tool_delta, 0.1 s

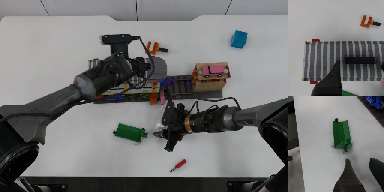R 48 779 202, -65 76 9, 31 16 94, 39. L -67 644 364, -3 86 51, 100 0 6, 77. Camera 845, -1 92 38, 100 1 0

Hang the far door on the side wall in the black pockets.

R497483515507498497501 L496474468495500504501
